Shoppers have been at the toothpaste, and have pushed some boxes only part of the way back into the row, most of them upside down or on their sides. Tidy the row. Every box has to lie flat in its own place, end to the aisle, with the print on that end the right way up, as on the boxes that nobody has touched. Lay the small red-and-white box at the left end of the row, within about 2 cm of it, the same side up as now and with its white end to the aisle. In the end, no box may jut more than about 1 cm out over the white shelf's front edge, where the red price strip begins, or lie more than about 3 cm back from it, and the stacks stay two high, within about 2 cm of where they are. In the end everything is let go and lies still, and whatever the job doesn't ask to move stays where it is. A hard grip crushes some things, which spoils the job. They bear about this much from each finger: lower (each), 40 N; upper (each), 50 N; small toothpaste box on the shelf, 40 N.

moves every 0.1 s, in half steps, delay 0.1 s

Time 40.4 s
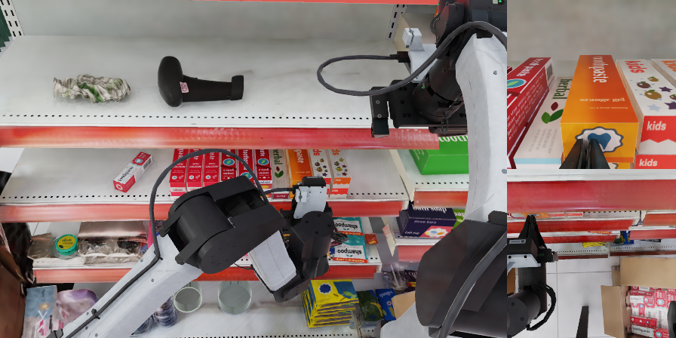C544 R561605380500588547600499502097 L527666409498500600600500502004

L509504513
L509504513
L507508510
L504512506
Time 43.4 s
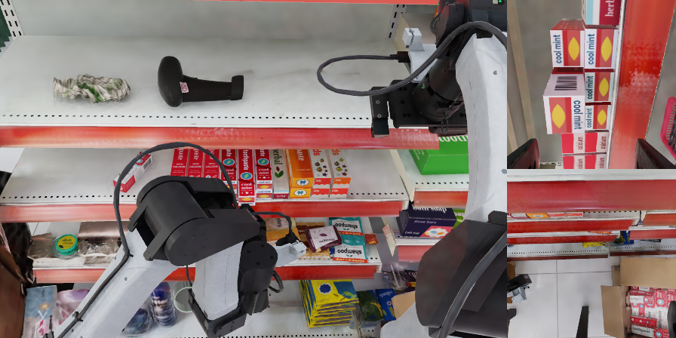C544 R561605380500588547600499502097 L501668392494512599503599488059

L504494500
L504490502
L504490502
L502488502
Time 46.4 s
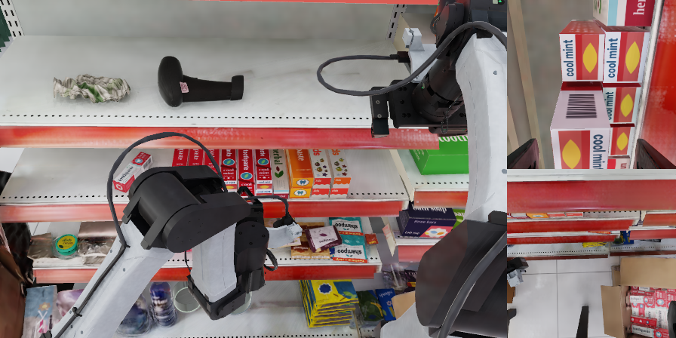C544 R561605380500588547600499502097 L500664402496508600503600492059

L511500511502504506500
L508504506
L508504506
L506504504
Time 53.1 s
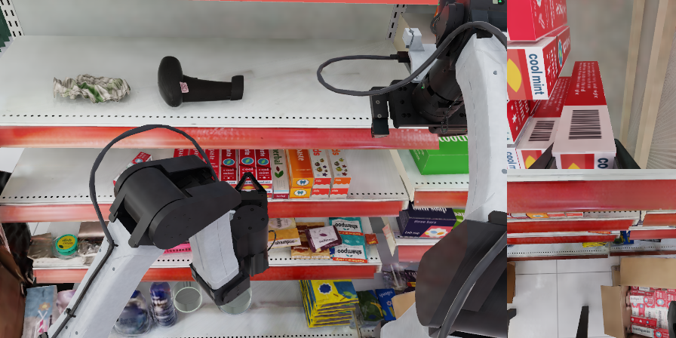C544 R561605380500588547600499502097 L502659406494494600500400494029

hold
L498496500
L498508500500498500500
L498522502498498500500
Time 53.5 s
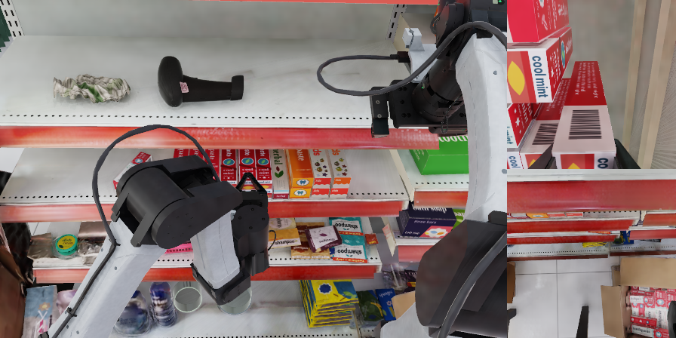C544 R561605380500588547600499502097 L502659406494494600500400494029

L498532502494498500500
L496536502
L498528502
L498526502496498496500
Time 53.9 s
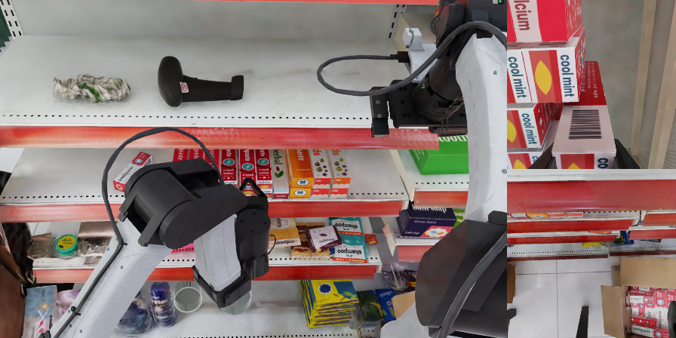C544 R561605380500588547600499502097 L502665406494497600503400497029

L496514500
L498506502498498494500
L498506500
L496506500
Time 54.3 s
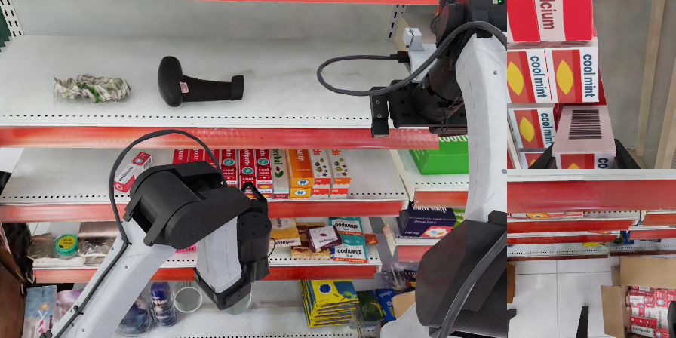C544 R561605380500588547600499502097 L502666406494498600502400498029

L496506500
L496506500
L496504500
L496504500
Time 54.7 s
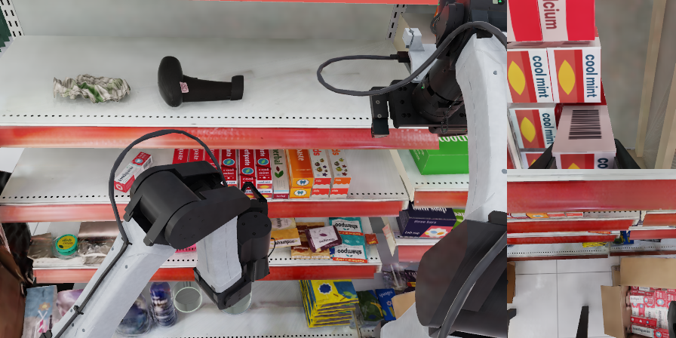C544 R561605380500588547600499502097 L502667406493498600501400498029

L498504500
L498504500
hold
hold
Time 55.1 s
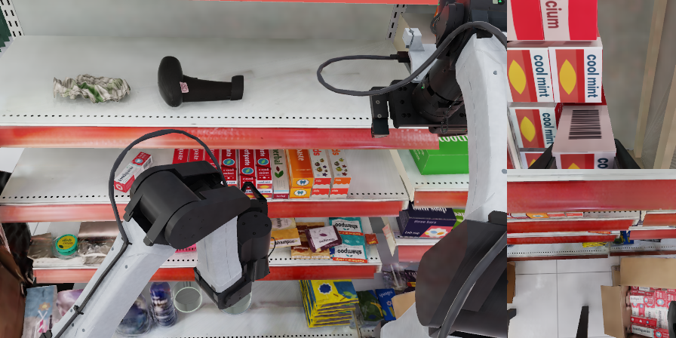C544 R561605380500588547600499502097 L502667406493498600499400498029

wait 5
L498506498500500502531
L498508498500500502531
L498504498500500500516
hold
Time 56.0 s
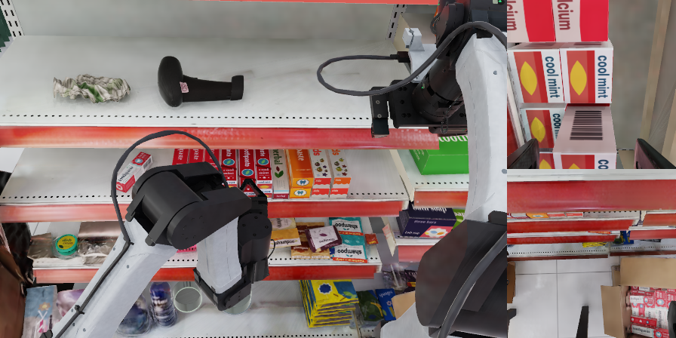C544 R561605380500588547600499502097 L502669406493499600501400499059

L499488482
L498482464500502496500
L497490442498502496500
L502488428498504492500
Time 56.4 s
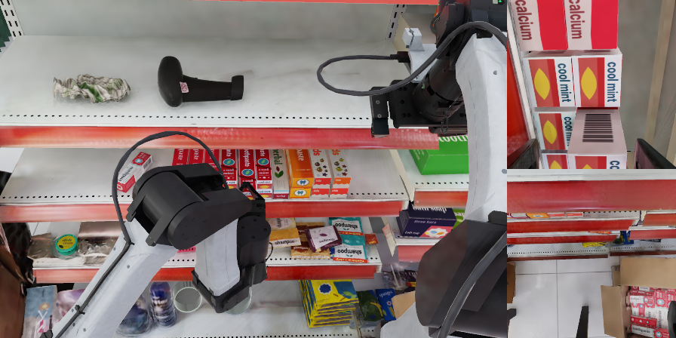C544 R561605380500588547600499502097 L500672403493502600504400503059

L511482453501504490493
L509486480503502490493
L504480498505500490486
L504478498504500492486
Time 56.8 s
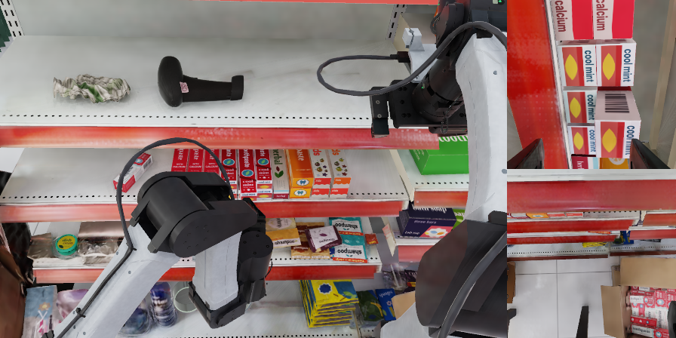C544 R561605380500588547600499502097 L501673398495504600502400504048

L506480498504500494486
L506478498504500494486
L506478498504500494486
L506478498504500494486
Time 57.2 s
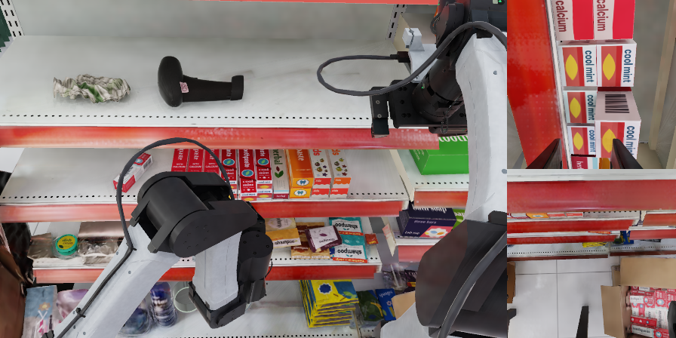C544 R561605380500588547600499502097 L501673398495504600502400504026

L504480498504500494486
L504480498504500494488
L504480498504500494492
L504484498504500494500
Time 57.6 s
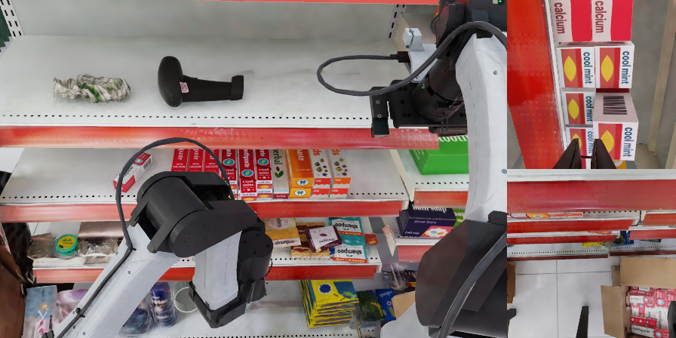C544 R561605380500588547600499502097 L501672398494503600501400503006

L504490498
L504498498
hold
hold
